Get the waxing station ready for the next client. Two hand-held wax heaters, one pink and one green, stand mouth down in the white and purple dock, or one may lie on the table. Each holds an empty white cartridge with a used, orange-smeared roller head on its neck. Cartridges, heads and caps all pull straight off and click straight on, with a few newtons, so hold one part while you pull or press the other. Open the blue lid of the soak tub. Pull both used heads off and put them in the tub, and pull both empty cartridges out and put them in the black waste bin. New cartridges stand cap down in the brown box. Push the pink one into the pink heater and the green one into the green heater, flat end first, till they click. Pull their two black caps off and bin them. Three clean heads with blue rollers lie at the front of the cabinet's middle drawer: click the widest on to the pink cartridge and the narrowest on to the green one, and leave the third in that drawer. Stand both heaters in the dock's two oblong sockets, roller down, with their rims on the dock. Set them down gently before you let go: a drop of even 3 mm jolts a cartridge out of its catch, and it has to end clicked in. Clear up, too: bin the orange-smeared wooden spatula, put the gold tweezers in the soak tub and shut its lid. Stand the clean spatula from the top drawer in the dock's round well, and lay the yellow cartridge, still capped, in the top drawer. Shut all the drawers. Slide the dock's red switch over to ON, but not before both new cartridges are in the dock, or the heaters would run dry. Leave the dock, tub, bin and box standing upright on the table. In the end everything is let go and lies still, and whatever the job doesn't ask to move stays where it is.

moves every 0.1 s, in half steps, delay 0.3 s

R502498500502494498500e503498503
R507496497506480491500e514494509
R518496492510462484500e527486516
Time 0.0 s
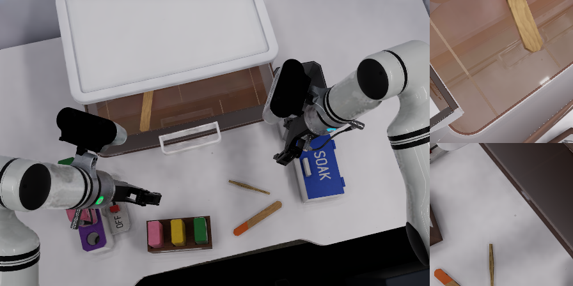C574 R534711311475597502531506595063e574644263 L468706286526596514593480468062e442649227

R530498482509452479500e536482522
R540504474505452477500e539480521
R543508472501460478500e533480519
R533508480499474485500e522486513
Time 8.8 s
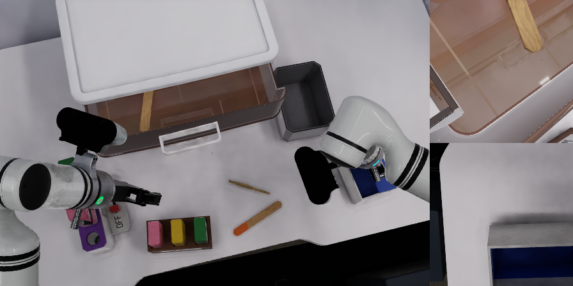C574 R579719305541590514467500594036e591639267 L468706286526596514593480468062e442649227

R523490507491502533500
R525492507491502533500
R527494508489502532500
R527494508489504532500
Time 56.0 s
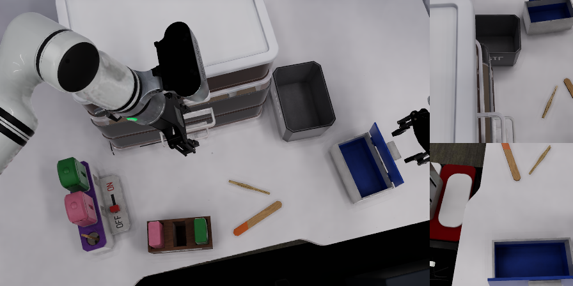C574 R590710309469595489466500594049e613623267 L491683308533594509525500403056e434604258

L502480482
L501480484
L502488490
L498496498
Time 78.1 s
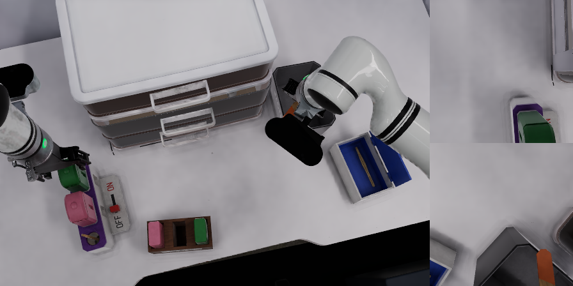C574 R544708334506595532417486555015e581633275 L435701295499600500596501527056e425626244

hold
hold
hold
R500512500
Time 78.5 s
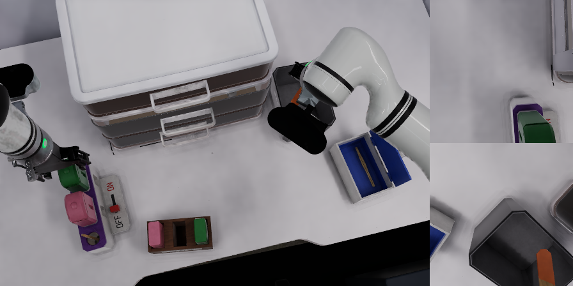C574 R546704339510593537416488553015e579632276 L435701295499600500596501527056e425626244

R500524500
R500520498
R502522498
R500526500
R502524498
R500524498
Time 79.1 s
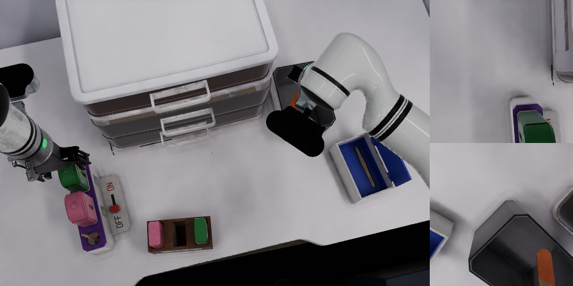C574 R546708339510592537416488553015e578633275 L435701295499600500596501527056e425626244

R502528500
R500530498
R500530500
R500532498
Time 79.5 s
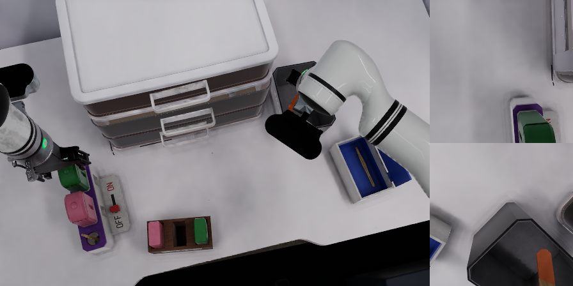C574 R546712339510592537416488553015e577634274 L435701295499600500596501527056e425626244

R500532498
R500522498
R500520500
R502526500
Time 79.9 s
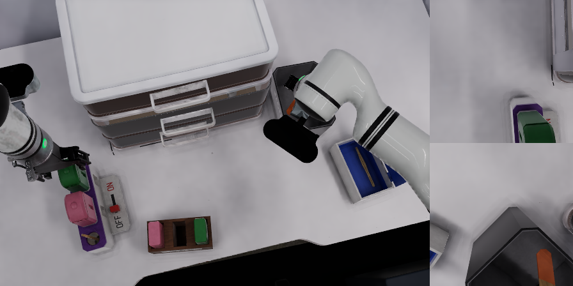C574 R546718339510592537416488553015e576635273 L435701295499600500596501527056e425626244

R500530500
R498530500
R498530500
R498528500
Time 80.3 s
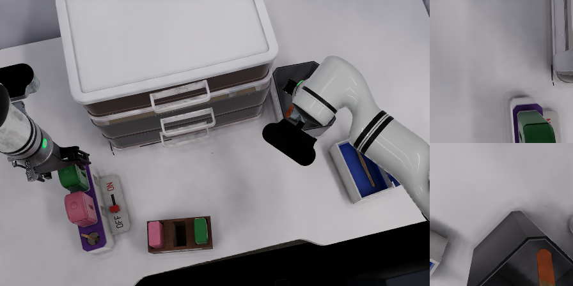C574 R546723339510592537416488553015e575637272 L435701295499600500596501527056e425626244

R498520500
R498508502500498500514
R498500502500498500512e505494507
R498500502500500500509
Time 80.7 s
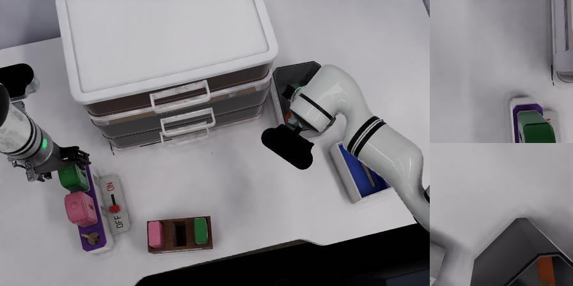C574 R547729338510593536416488553015e573637271 L435701295499600500596501527056e425626244

R501498506
R499498504
hold
hold
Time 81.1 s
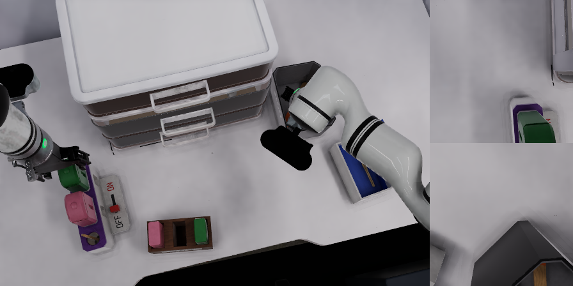C574 R546730338510593536416489553025e572637272 L435701295499600500596501527056e425626244

R500488500
R502476500
R502472500
R504472499
R502472498
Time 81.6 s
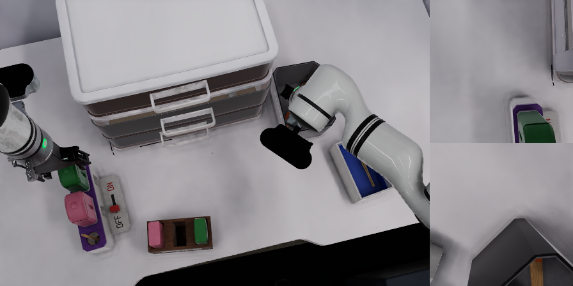C574 R546728339510592537416488552025e573636272 L435701295499600500596501527056e425626244

R502480498
R502480500500502502533
R502476498500500502533
R504476499500500500521
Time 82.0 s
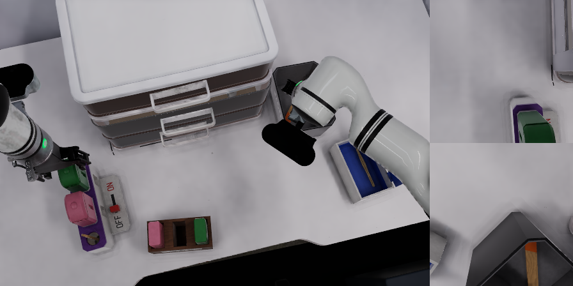C574 R546722339510592537416488552025e575635273 L435701295499600500596501527056e425626244

R502488498500502500505
hold
hold
hold
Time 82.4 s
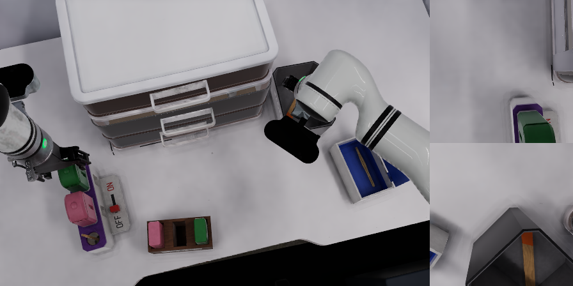C574 R546718339509592537416488552057e577635274 L435701295499600500596501527056e425626244

L500512500500498500490
L500524500500496500490
L501520496500498500493
L501520496
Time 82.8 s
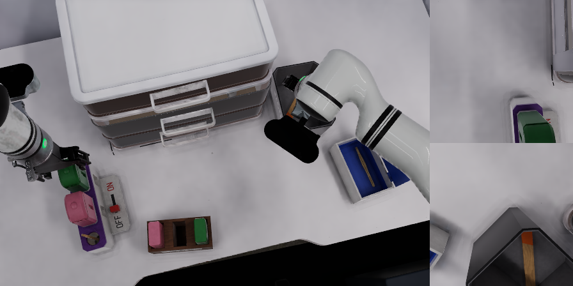C574 R546718339509593537416488553057e577635274 L435702295499600501596500528054e425626244

L500526500
L502532498
L503532497
L503532497
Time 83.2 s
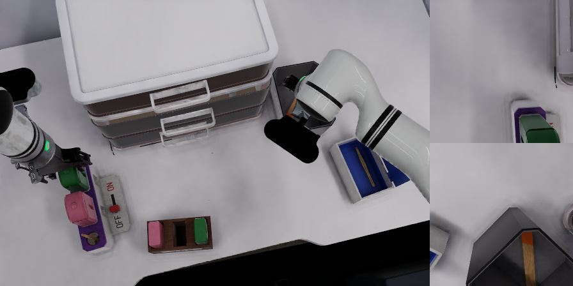C574 R546718339509593537416488553057e577635274 L435706296499600501596500529046e426627243

L500532498
L500520498
L501508496498500500460
L502502498498500500460
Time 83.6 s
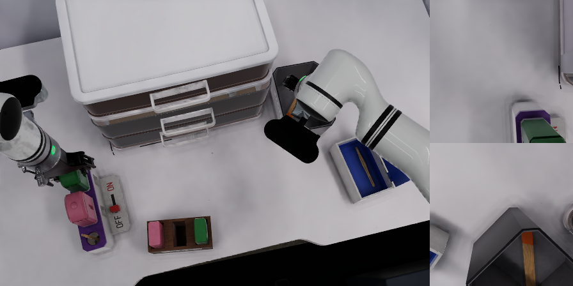C574 R546718339509593537416488553057e577635274 L435712296499600501596500529046e427629243

L504500501500500500467
L504500501500500500468
L502502498500502500468
L500490498
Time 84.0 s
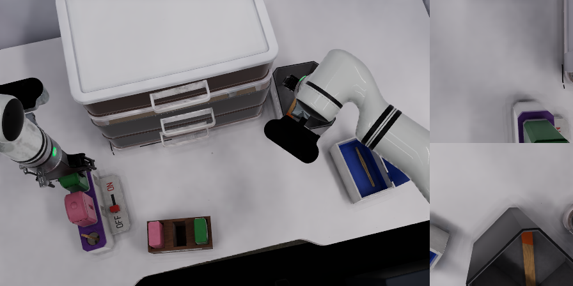C574 R546718339509593537416488553057e577635274 L434713295499600500596501529033e428629243

L500476500
L500470502
L500468502
L500468502
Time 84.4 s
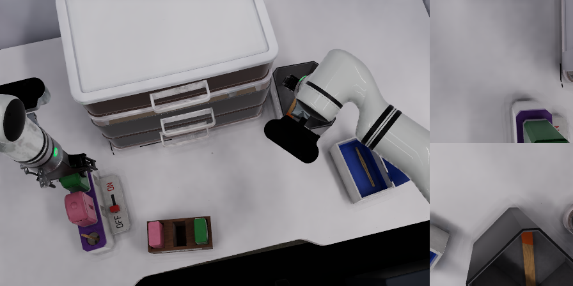C574 R546718339509593537416488553057e577635274 L435712295499600500596501528033e428629243

L500466502
L500478502
L499480504
L500474502
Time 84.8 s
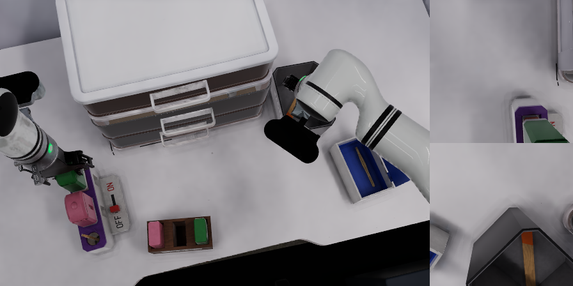C574 R546718339509593537416488553057e577635274 L435707295499600500596501528033e426627243

L499466504
L499466504
L499468504
L499468504
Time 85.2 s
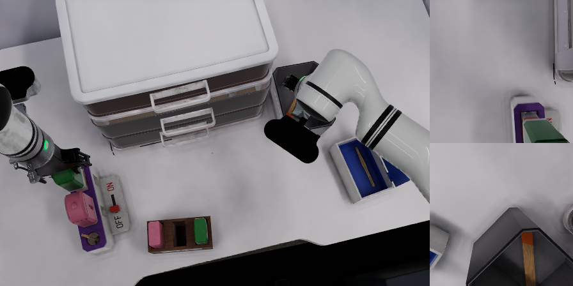C574 R546718339509593537416488553057e577635274 L435702295499600500596501528033e425626244

L499478504
L499490504
L500496502
L499496504
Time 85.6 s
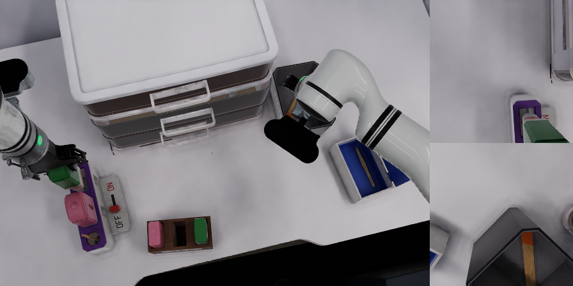C574 R546718339509593537416488553057e577635274 L435697295499600500596501528033e425624244

L500498502
hold
hold
L502498502500500498490e497500497
L509498504506500493490e488500491
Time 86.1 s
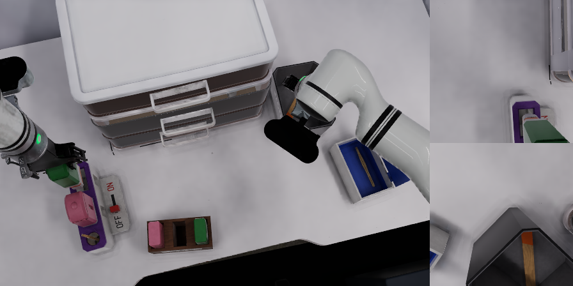C574 R546718339509593537416487553057e577635274 L435696295499600500596501528033e424623245

L523496507509502486490e476500478
L534492503513506478490e467500470
L543484501516508473490e459500461
L553478493515508468490e457498454
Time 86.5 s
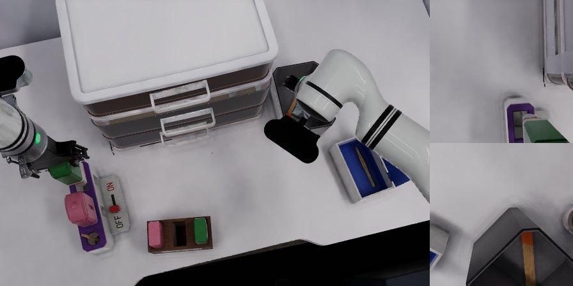C574 R546718339509593537416487553057e577635274 L437695296503600503596496528033e422623243

L563470481513508466490e454494447
L570464468512508464490e453492441
L575458455510506463490e456490437
L578452443506506462490e459488436
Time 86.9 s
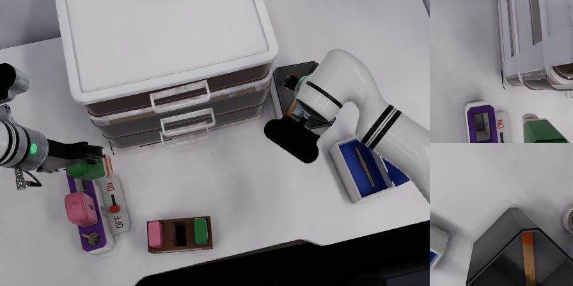C574 R546718339509593537416487553057e577635274 L447691296524596513594473521033e414623235

L577448435502506464490e464484437
L572448434499502465490e469484442
L565452436497502469490e477484446
L553460444495500474490e483486457
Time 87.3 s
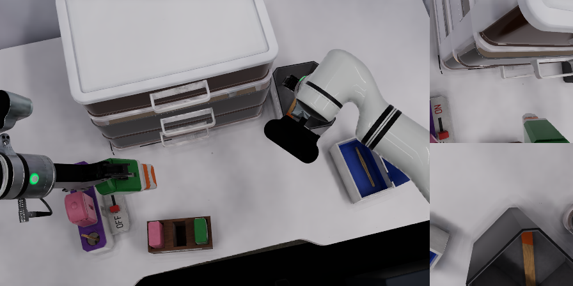C574 R546718339509593537416487553057e577635274 L464681286550585517584448514033e406620223

L540468457496500481490e487488466
L522480474497500487490e492492480
L508492490e498498491
L503500497
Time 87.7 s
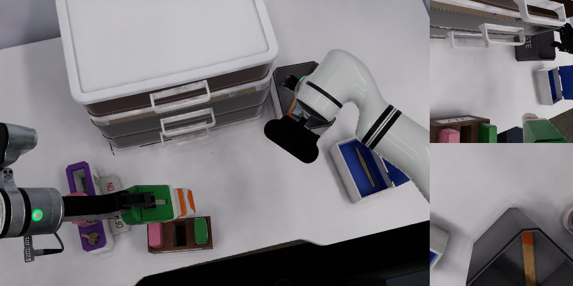C574 R546718339509593537416487553057e577635274 L476671274566573515572432514033e401617213

hold
hold
hold
R500496492497506503500e506500501
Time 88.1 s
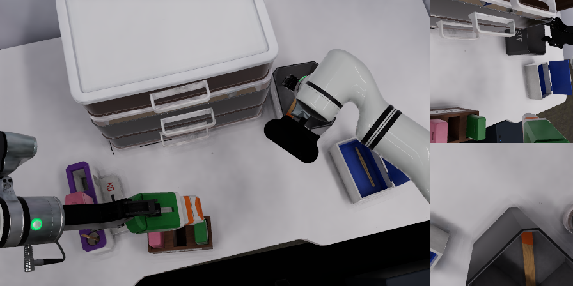C574 R546718339509593537416487553057e578634274 L478669272569571514569429514033e401617211

R495486468490522518500e522498501
R490472443483538531500e543496499
R494460425476546534500e554494497
R496450421475542531500e557492494
R501452431478534524500e551492493
R506468452487520514500e536494493
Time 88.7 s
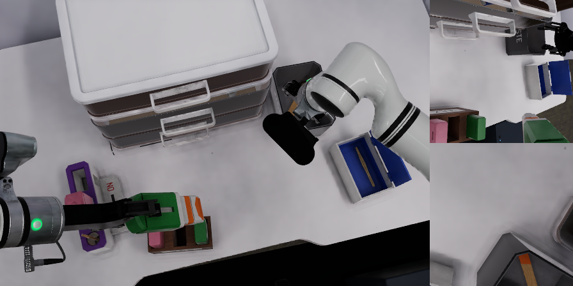C574 R543714330500596527432481570057e583634274 L478670272569571514569429514033e401617211

R508488481495506505500e517498496
R507500497
R504502501
R504502499
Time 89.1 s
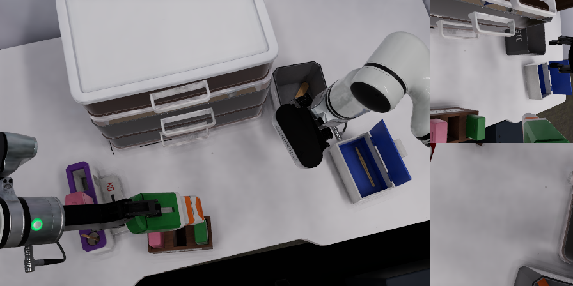C574 R542705317490598516450481585057e591633273 L478670272569571514569429514033e401617211

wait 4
R478498481496504509500e501506494
R414486432483512533500e504520480
R347456375467520560500e504536464
R317416342455522574500e504544452
R334384339452520571500e503544447
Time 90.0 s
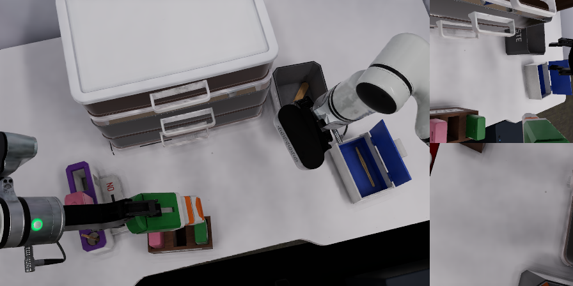C574 R539705314484598513455481587057e592634271 L478670272569571514569429514033e401617211

R375376367456516560500e500536451
R428410415471510539500e501524465
R474464468488504516500e501510484
R495492495
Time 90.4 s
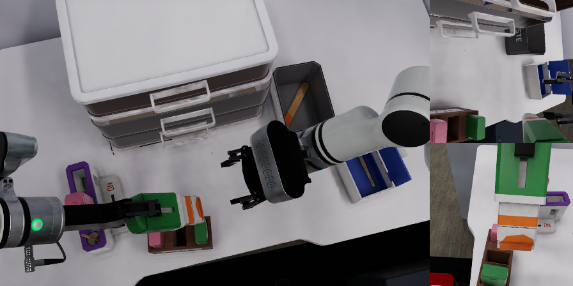C574 R505686284440579490476494597057e592641263 L478670272569571514569429514033e401617211

hold
hold
hold
R490508498
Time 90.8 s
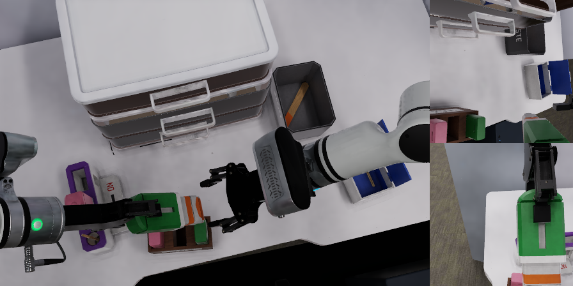C574 R499678276431571486479500598057e592644259 L478670272569571514569429514033e401617211

R482516496
R479522493498500498500
R485514495
R484512497
R480518496
R478520495
